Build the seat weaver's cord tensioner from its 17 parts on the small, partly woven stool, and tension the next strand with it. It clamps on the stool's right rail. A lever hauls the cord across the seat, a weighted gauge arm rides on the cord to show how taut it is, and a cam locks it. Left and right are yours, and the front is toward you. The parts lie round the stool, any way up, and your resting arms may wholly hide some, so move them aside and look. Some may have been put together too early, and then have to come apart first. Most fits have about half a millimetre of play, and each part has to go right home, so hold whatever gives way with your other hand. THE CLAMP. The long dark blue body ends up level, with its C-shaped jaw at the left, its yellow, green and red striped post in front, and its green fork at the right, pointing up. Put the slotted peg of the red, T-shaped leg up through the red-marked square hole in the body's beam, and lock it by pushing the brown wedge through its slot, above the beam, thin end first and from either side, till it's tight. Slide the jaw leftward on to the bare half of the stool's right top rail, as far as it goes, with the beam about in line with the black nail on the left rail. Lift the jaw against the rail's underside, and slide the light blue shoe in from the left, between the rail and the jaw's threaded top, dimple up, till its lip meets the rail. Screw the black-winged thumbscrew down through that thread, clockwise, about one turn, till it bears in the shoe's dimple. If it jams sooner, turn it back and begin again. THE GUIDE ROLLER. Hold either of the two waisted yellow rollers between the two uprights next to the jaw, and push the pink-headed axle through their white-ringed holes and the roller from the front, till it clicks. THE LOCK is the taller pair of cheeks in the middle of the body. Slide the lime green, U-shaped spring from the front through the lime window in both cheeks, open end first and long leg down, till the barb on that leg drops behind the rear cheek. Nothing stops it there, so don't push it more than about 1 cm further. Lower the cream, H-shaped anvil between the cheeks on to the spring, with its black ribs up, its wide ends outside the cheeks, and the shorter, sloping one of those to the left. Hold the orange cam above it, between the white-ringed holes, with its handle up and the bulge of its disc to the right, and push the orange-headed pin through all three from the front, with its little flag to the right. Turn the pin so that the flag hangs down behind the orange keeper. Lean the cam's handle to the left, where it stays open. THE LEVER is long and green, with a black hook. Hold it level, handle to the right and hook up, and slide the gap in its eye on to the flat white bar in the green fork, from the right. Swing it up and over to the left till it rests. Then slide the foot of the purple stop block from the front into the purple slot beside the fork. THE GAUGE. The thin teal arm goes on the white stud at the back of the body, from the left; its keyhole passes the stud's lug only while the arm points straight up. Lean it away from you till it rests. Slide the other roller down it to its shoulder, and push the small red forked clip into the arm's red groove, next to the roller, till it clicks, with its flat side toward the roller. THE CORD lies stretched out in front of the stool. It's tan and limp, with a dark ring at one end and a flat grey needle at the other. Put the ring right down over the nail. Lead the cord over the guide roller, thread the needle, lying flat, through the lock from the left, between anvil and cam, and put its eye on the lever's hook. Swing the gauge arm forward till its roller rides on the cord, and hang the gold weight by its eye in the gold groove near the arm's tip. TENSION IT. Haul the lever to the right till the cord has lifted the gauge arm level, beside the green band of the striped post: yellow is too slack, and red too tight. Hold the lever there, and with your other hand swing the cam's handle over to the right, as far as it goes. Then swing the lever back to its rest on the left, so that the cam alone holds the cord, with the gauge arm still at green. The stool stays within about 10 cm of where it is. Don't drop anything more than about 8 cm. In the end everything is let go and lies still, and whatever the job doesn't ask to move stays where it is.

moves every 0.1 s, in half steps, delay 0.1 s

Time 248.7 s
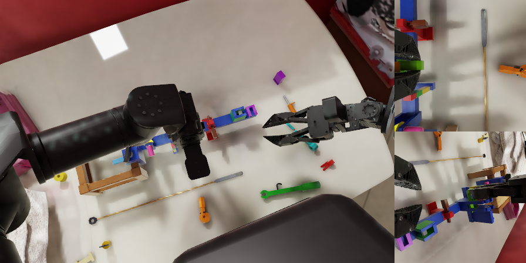C576 R544697300418557499499500600024e639595265 L492708295501600500404501473016e427606254

hold
hold
L501500498500500500514
L501500498500500500506
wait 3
